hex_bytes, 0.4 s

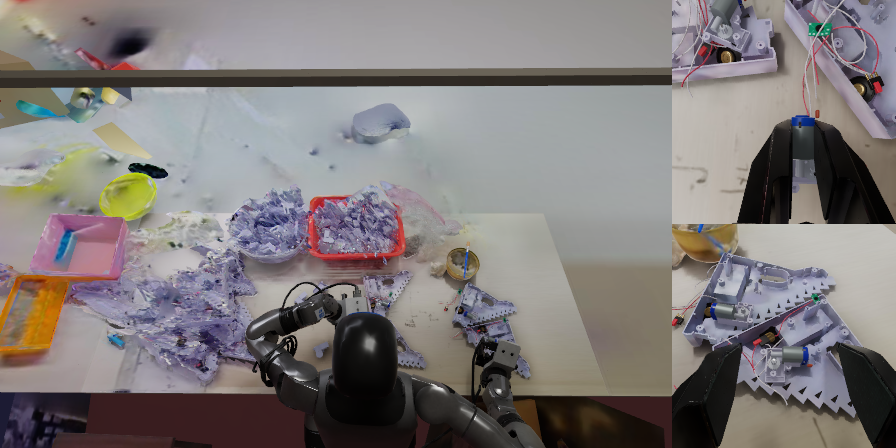R 418 1015 263, 31 46 83, 94 -1 -34, 58. L 44 1043 336, 55 83 2, 4 -1 -100, 11. Camera 1102, -1 84 54, 100 1 0

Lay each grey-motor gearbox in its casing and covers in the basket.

8008008008008008004628CA8BC86D6DC80C99BFFF
